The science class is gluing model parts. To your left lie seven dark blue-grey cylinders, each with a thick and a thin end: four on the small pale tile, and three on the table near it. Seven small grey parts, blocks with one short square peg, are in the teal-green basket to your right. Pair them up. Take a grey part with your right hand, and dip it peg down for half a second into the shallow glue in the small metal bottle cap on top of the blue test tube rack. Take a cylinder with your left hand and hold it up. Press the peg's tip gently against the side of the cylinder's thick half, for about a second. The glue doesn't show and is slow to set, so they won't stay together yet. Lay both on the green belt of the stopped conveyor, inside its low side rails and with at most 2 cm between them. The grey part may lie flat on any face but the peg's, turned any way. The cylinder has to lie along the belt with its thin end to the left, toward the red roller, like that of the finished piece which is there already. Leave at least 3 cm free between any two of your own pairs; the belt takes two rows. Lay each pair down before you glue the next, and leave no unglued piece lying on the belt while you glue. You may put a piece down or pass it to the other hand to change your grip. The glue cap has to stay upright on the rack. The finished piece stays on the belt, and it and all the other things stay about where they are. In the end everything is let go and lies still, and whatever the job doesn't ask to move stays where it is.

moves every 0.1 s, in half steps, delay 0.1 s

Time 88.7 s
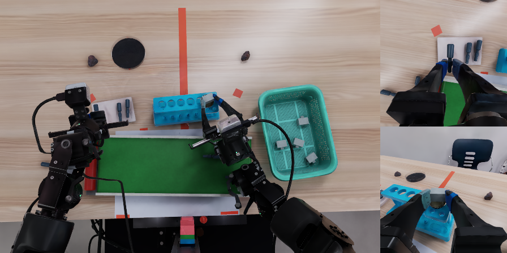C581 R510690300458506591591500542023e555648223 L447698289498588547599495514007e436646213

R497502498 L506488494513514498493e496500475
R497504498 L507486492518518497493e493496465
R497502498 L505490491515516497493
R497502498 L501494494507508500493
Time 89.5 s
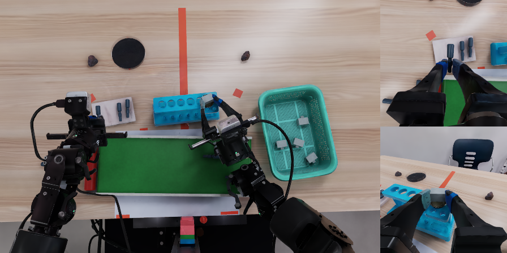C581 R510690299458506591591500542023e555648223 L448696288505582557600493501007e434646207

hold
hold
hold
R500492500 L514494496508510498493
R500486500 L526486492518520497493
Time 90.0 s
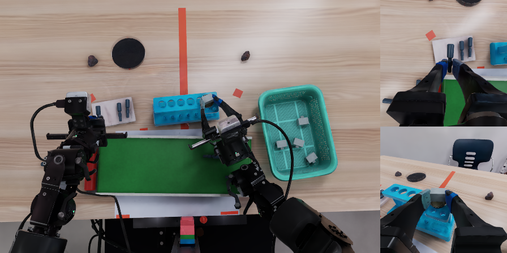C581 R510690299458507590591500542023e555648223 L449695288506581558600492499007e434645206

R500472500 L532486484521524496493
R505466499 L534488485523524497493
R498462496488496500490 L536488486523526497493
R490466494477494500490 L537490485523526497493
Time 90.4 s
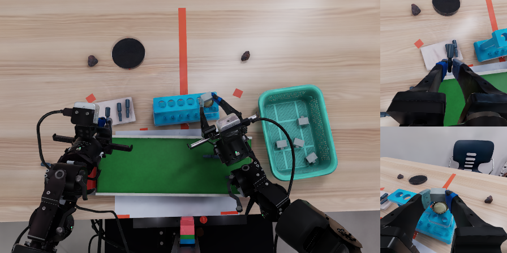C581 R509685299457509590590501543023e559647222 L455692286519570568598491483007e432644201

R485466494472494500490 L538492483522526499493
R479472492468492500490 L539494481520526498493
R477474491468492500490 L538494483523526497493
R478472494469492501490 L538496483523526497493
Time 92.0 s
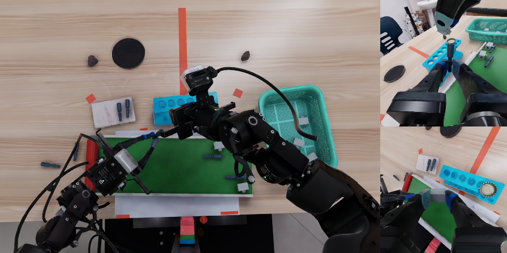C581 R492675288445577532581540542023e563639238 L483682276574517565563517424007e430642202

R491496492479496499490 L524496495514516499493
R489492496482496499490 L524496498514516499493
R494492499488498500490 L517498498507510500493
R495494497488500500490 L512498503507508500493
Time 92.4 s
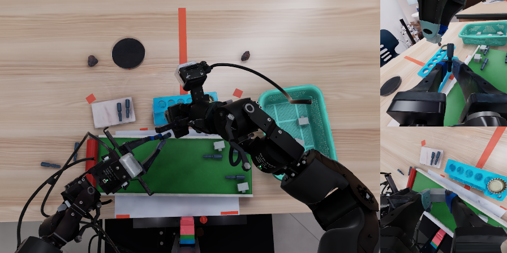C581 R491675287446581520581544540023e560638242 L487681275580511559556523420007e431643205

R496498491485498498490 L514496504510510499493
R496496491484498500490e484504504 L518496506512512500493
R497496494484498500490e483506502 L518496506512512500493
R498498496488500500490 L513498505509510501493
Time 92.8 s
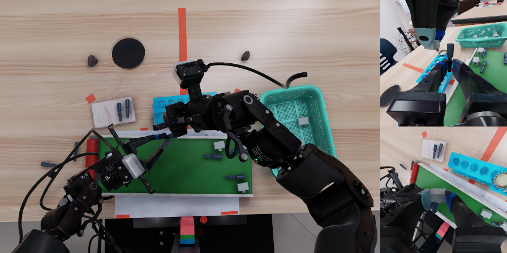C581 R490674284446584510580547536023e558637244 L489680275584506554550528418007e431644208

L507500504
L503502502
R499496502 L504502500
R499496502 L504502500
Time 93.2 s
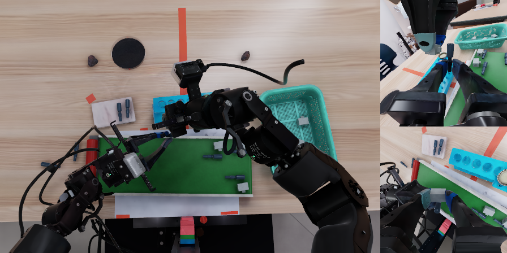C581 R490675284446584507580548534023e557638244 L490679276585505552548530418007e432644210

L504502500
hold
hold
hold
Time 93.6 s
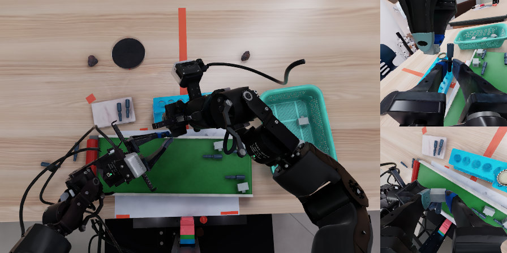C581 R490675284446584507580549534023e557638244 L491680276586505551548531418007e432644210

hold
R500500496
R503502490
R505504487
R507506488
R508506491
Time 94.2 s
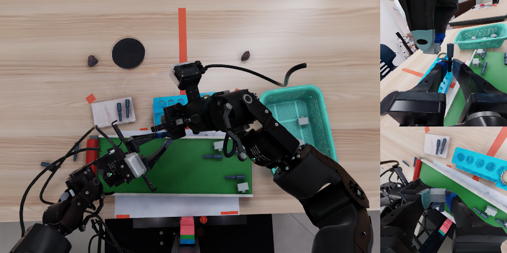C581 R489674282445583507580549535023e557638243 L491680276586505551547531417007e432645210

R508506491
R508508491
R509508489
R507506492
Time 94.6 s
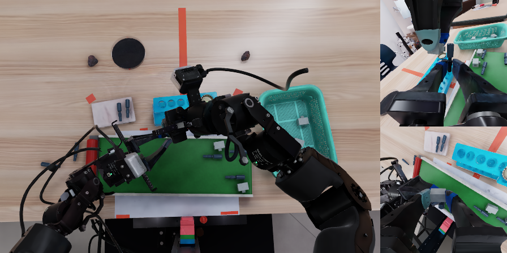C581 R490674281445583507579549535023e558639242 L491680276586505551547531417007e432645210

R505506496
R504506498
R505506499
R505506499
R504506498
R504506498
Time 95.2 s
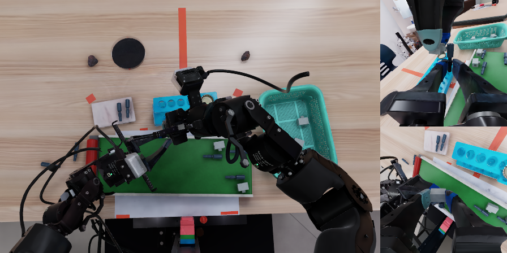C581 R490674280445583507580549535023e558639242 L491680276586505551547531417007e432645210

R503504499
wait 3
R502500504
R503500506
R504502505
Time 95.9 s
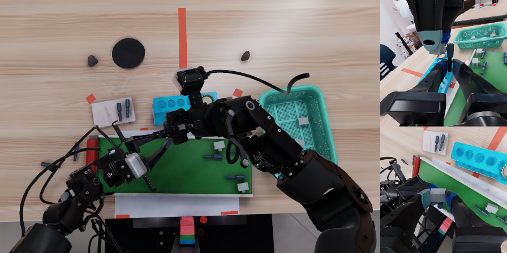C581 R490675280446584507580549534023e559639241 L491680276586505551547531417007e432645210

R504500498
R501500494
R501500491
R501500491
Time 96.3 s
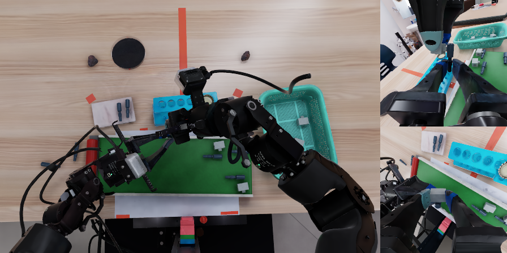C581 R491675281446584508580548535023e559639241 L491680276586505551547531417007e432645210

R500500493
R499500495
R499502495
R499502495
R499502495
R499500495
R498500496
R498500496
R499500497
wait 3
L494504490494502510493
L487506478488504521493
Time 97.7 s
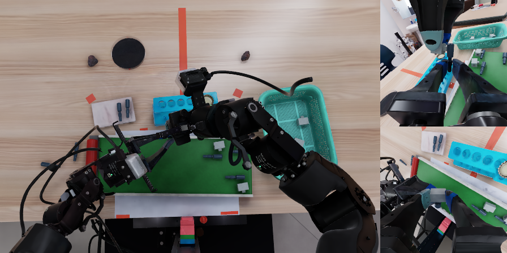C581 R491675280446584508580548535023e560639241 L491680275586507550546531417007e431644210

L477502480487508527493
R500500504 L475500483485510529493
R498498515 L475500488485510529493
R495494525 L476500486484512528493
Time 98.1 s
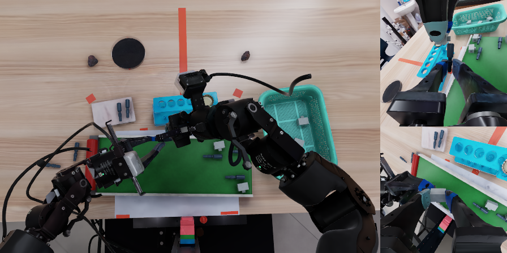C581 R491676279446584506580549534023e560639241 L486681274584528546538530413007e425639208

R510508499506494490490 L475502488483512529493
R526520471507486481490 L475500492484512530493
R536532447505482473490 L474496496488512528493e470466524
R537534445506482471490 L476496497487512527493e469464528
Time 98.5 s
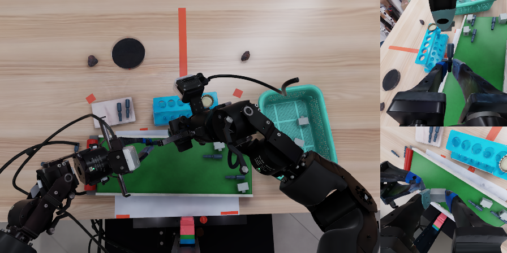C581 R494678276454588505582541540023e560638241 L480682272579550537527526407007e420635209

R521520461504486481490 L485500494491510520493
R522518462504488481490 L488500493492510518493
R530524457508486475490 L483504490486510524493
R523520460504486481490 L484500495491508520493e485474526
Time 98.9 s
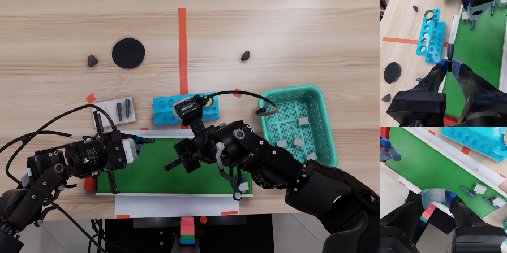C581 R500684267469595503583526549023e563638240 L475682273571564529520522404007e416630213

R520520463503488483490 L498496496498506508493e484474523
R523522469507488481490 L500502493499506502493
R521522464504488481490 L502502492
R514514480504494489490e496512484 L502504492
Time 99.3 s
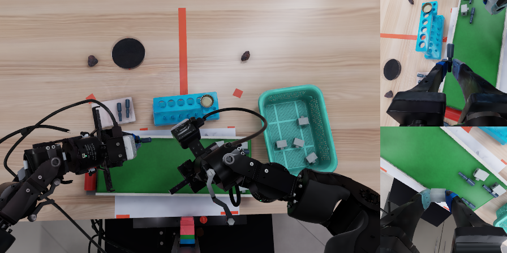C581 R504689258482598502581514558023e564638239 L474682273568568526517521404007e414627216

R510512487503494490490e493516480 L501506491e493484512
R505514487502494492490 L501506491e491480516
R502512489501494494490 L498502496
R503512490501494494490
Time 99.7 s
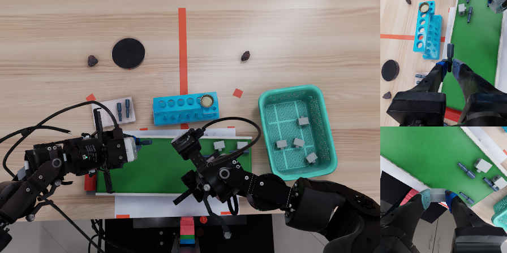C581 R507692255490599503579507561023e564640236 L474682272568569525515520403007e414625218

R504510493504496493490
R503510495503496495490e492514482
R501510494503496495490e490516478 Le494484515
R501508494502498497490 Le494482515
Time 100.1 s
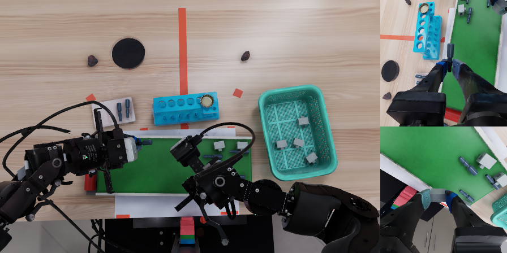C581 R509694252495600503577502564023e563641235 L474682272569568524515520403007e413624218

R499504497
hold
R500500504
R499500506
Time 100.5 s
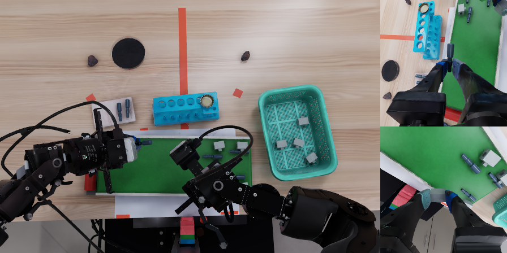C581 R509695251496600503577501564023e562642233 L474682272569569525515520403007e413623219

R499500506
R500500504
hold
hold
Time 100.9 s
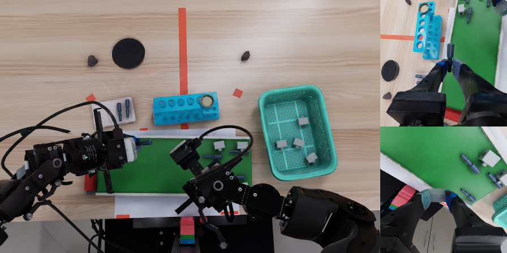C581 R509695251496600503577501564023e562642233 L474682272569569525515520403007e413622220

hold
hold
R502514501499498497490
R503528499
R502532497
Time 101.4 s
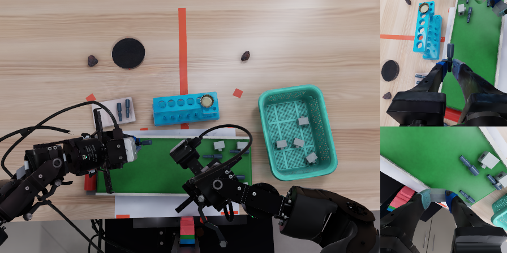C581 R509697252497600504576500565023e562642233 L474682272569569525515520403007e413622220

R501528494
R500524496e489514480
R499520497e488514477 Le497488510
R499516497 Le496488511
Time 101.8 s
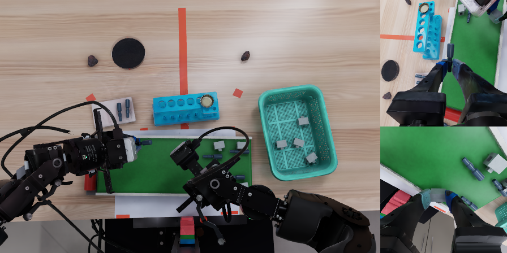C581 R509702252498600504575499566023e561644231 L474682272569568525515520403007e413622220

R500512500
R500508500
R498506499
R498504499
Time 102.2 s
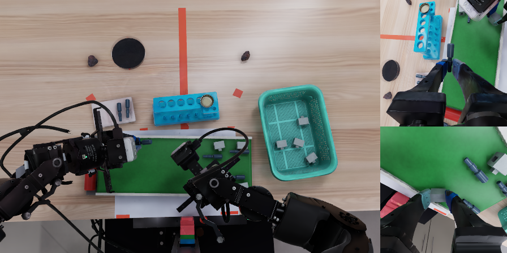C581 R510704252498600503576500565023e560645229 L474682272569568525515520403007e412621221

hold
R498500499498500499514
R498500499498500499514
R498498499500500500511
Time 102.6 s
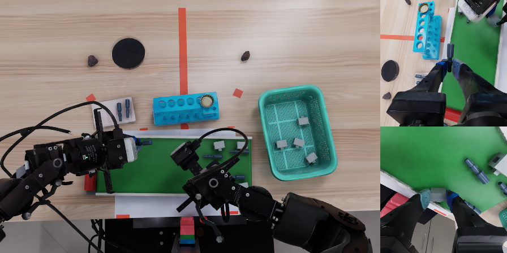C581 R509705251498600503576500565030e560645229 L474682272569569524515520403007e412621221

R501498498
R502482501 L520502489495502509493
R500466500 L539504477490504517493
R524460510502512501500e525492494 L558502469491508516493
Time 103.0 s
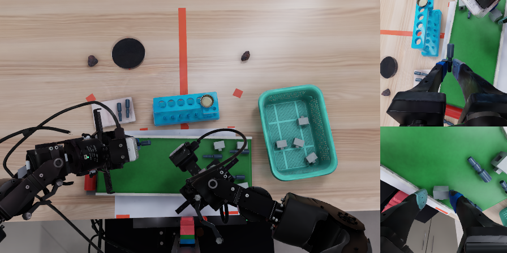C581 R509703251498600502575501566036e560645229 L474684271564573523515518403007e413621222

R554462515500524500500e543484486 L557504471493508512493
R554472511500522500500 L541506478495506509493
R552480510500522500505 L540506479494506510493
R559482514500528500505 L541512478492506514493
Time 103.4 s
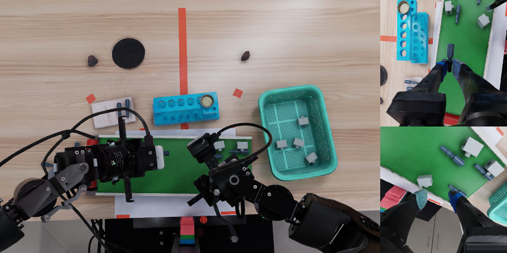C581 R517696253498600503583500556037e566642227 L483685266557580517510514401007e416625225

R557486517499526497500 L543506479493508508493
R554490518500524500500 L538508478494506510493
R562492520499528502500 L538514478494506515493
R561494519499524497500 L541508478493506508493
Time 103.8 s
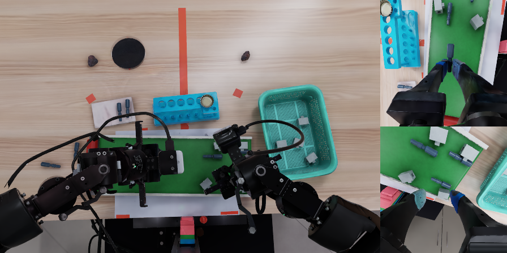C581 R528694257498600502591501541041e573638224 L489688262549586511506509401007e420630228

R558496520499524497500 L537512480494506510493
R564500521498528499500 L534518481493504517493e544538508
R562500520499526497500 L537514480492506509493e543536502
R560500524498526499500e523476497 L532520482492504509493
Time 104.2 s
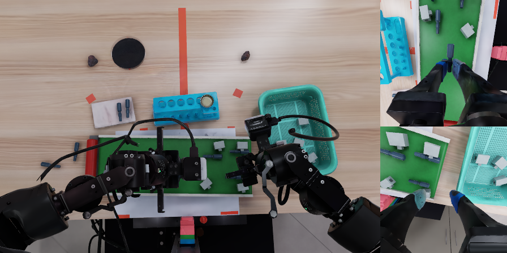C581 R540693261499600502597501524041e578634222 L497691258542591505501505400007e428636232

R563504523497528501500e520478498 L525532482491504516493
R564502526502524497500 L529526482491504511493
R560502528502524497500 L512514491496502507493
R562508525498526499500 L502504497e509512489
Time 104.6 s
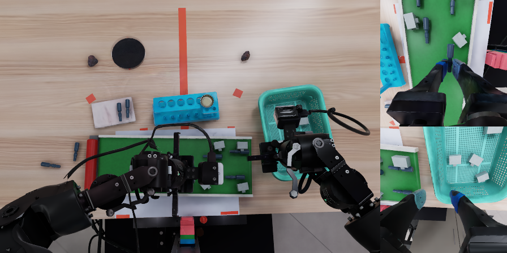C581 R550693266499600502600501507041e581631221 L501695255535594499498500400007e435640233

R559508523499524497500 Le505510487
R556510526499526497500 L504500498
R553512529500526500500
R553510531500524500500
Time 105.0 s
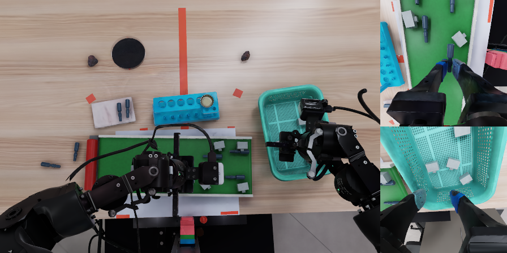C581 R562695270500600501600500490041e582630221 L501695255534594499499500400007e436641232

R528506516499512502500
R511514516500514500500
R502522517500518500500
R502524517500518500500
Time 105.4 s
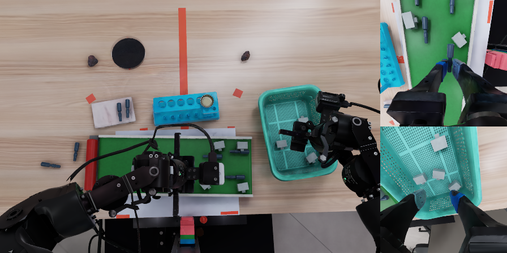C581 R567698274500600500598500479041e580631223 L501695255534594499499500400007e436641232

R505520515500516500500
R506514510500512500500
R503512506500506500500
R501512505
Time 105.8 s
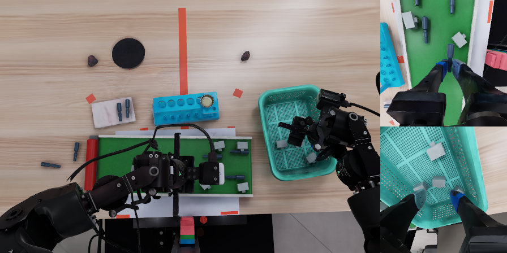C581 R567702276499600500596501471041e578634225 L501695255534594499499500400007e436641232

R500514504
R499514502
R499510502
R499506502
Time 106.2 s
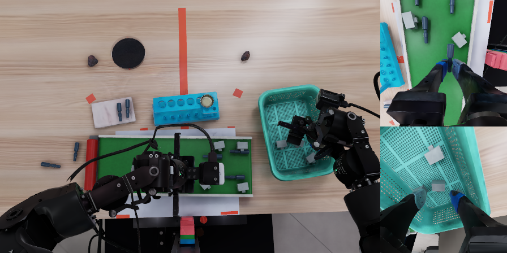C581 R568704276499600500595501469041e576635226 L501695255534594499499500400007e436641232

hold
hold
hold
R499506502500502500500 L498514499499498497493
R499512502500504500500 L494528499500494496493
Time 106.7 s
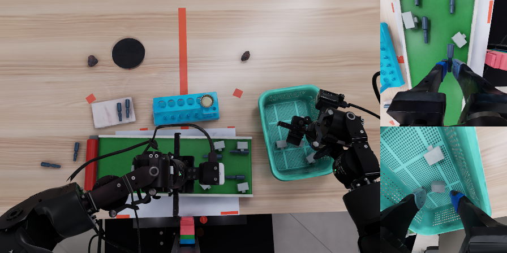C581 R568705276499600500595501469041e576635226 L501696255535594499499500400007e436641232

R500516500 L493532496
R500516500 L493530496
R500516500 L497524498
R500516500 L500522496
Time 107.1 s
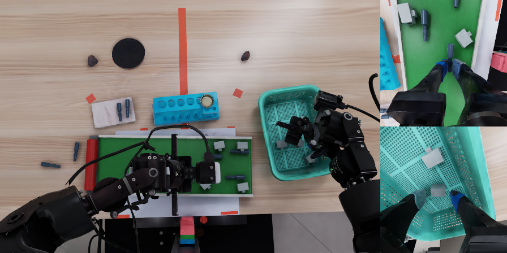C581 R568708277499600500595501468041e575636227 L500701256536593501501500400007e436642230

R500514500500500500495 L502516497
R501512498500500500495 L500514496
R501510498500500500492 L500510496
R501508498500500500494 L501510494
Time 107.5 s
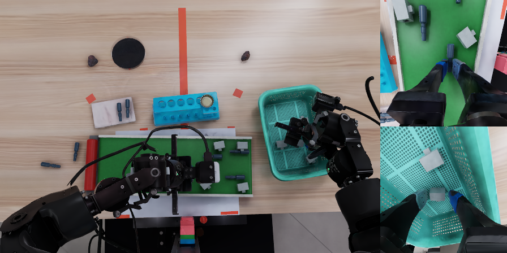C581 R568710277499600501595501468036e573637227 L500704256536593501502500400007e437643230

R498506499500500500478 L500506496
R498504499500500500481 L500504496
R498502499500500500489 L500502496498502499514
R498502499500500500490 L500500496500502500512
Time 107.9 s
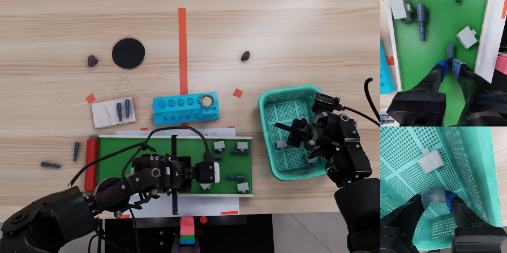C581 R568711277499600501595501468023e573637227 L500705256536593501502500400008e437643230

R498484499500500500490 L499500497500502500509
R498468499500500500490 L501498498
R489448507512496500490 L501482498e497502494
R481440509523492500490 L500468500e494500494
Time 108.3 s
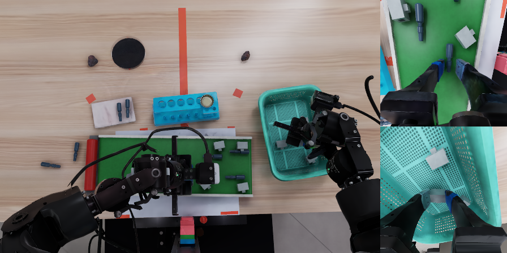C581 R566707277499600503595501469023e574636226 L500705255535593500501500400018e437643230

R462448513531486502490 L489454514502486501500
R457458514536484502490e507504453 L469450528504474505500
R455468513536486502490e499510455 L457462542505470508507
R454472515536486502490 L450476545505470508507
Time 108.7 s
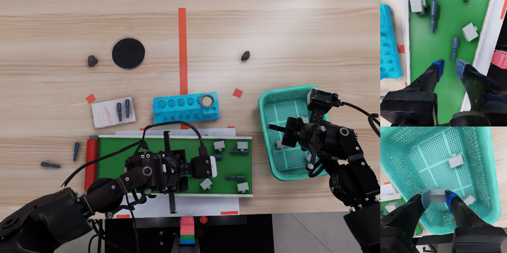C581 R560698280498597524597508478023e578635219 L496697258532595505512501401019e434642229

R447474515535484504490 L445488551505468508500
R448476513535484504490 L442492554505468508500
R449478516536484502490 L442496554504468509500
R447480515535486504490 L439500557506468510500
